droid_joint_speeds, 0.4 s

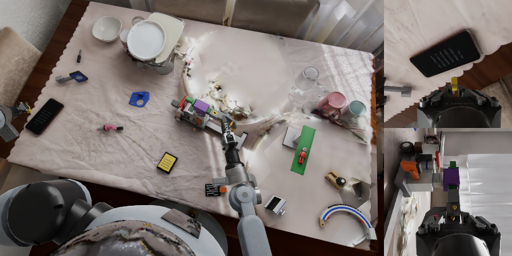R joints -74 69 -6 97 -79 2 12, 468 48 140, 79 62 2, 0 -2 100, 29. L joints 145 -42 -84 -90 75 -25 21, 165 794 73, 37 40 -84, -83 54 -10, 13. Camera 100 -12 1011, 31 16 -94, 46 -89 0

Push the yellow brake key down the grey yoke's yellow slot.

[0.00, 0.00, 0.00, 0.00, 0.00, 0.00, 0.00, 1.00, 0.04, -0.03, -0.12, -0.28, -0.40, 0.02, 0.33, 1.00]
